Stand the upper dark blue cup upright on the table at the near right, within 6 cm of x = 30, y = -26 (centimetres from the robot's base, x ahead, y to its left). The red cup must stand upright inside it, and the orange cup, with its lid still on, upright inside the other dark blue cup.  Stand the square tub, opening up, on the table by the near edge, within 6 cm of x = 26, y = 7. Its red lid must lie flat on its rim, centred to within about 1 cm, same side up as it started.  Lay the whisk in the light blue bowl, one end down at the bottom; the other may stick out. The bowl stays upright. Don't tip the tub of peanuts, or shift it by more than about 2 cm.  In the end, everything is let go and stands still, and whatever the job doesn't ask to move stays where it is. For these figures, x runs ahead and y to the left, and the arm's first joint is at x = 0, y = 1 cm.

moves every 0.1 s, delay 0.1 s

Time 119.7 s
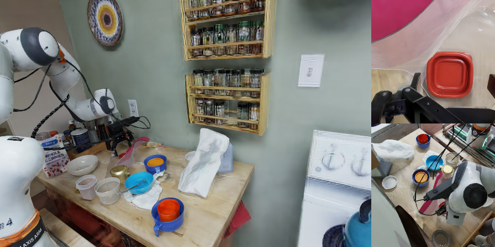C522 R405633485519597484435500424088e376496403

R503514500
R503512500
R502509500
R502507501
R501505501
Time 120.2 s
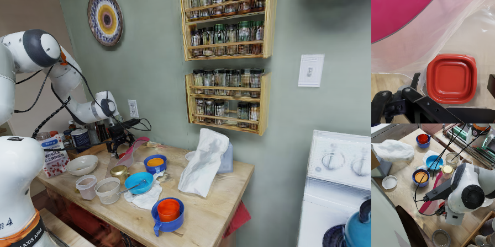C522 R405636485519597484435500424088e376497404

R501504501
R501504501
R501504501
R500503500
R500502500
hold
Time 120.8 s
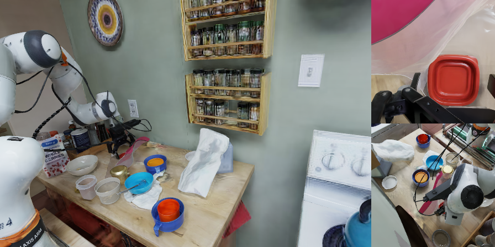C522 R406637485519597484435500424088e376498404

hold
hold
hold
R499499500500501500460
R500499500500501500460
R500499500500501500460
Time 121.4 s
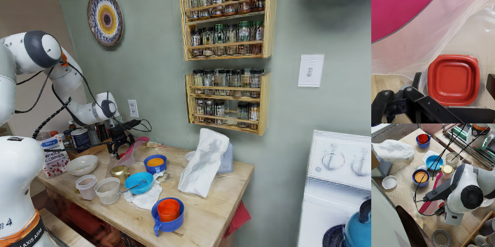C522 R406637485519597484435500424080e376498404

R500499500500500500460
R500499500500500500460
R500499500500500500460
R500499500500500500460
hold
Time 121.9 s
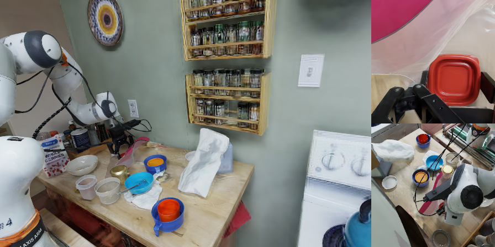C522 R406637485518597485435500424069e376497403

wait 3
R499484497500505500490
R499469494500509500490
R496462480500516500490
R494460467499522499490
R494470465499519499490
R493477457499520499490
R491482451499522499490
